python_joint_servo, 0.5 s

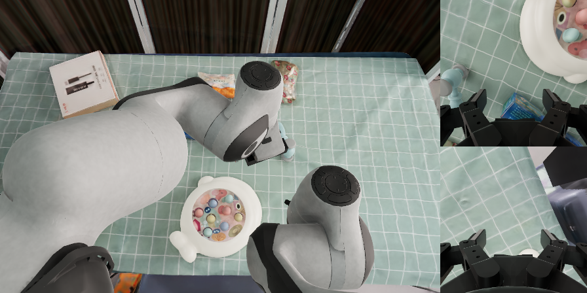R joints -21 -14 38 -164 13 148 75, 330 -179 101, -6 -4 -100, -90 44 4, 75. L joints -11 26 -20 -113 10 138 75, 529 -68 110, -1 -4 -100, -40 92 -3, 75. Camera 209 -5 865, 40 2 -91, 6 -100 0
right.servo_j([-0.369, -0.239, 0.659, -2.860, 0.232, 2.581, 1.310])
right.gripper.move(0.075)
left.servo_j([-0.196, 0.460, -0.356, -1.969, 0.178, 2.405, 1.301])
left.gripper.move(0.075)

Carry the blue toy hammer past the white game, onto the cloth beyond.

right.servo_j([-0.369, -0.294, 0.536, -2.907, 0.272, 2.612, 1.092])
left.servo_j([-0.305, 0.629, -0.347, -1.687, 0.243, 2.272, 1.282])
